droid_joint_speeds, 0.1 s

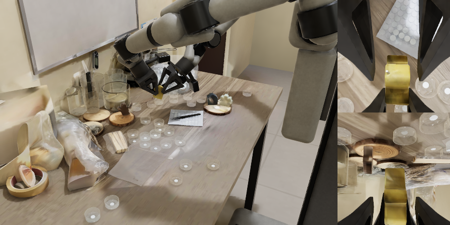R joints -71 31 -97 -93 -103 -3 -8, 457 31 115, 49 58 -65, -77 64 0, 38. L joints -67 20 -78 -48 17 -29 -74, 477 56 111, -31 -38 -87, -77 64 -1, 18. Camera -43 956 611, 40 -77 -49, -89 -46 0

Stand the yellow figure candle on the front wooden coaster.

[-0.25, 0.38, -0.08, -0.45, 0.03, 0.02, 0.01, 0.56, 0.00, 0.00, 0.00, 0.00, 0.00, 0.00, 0.00, 0.90]
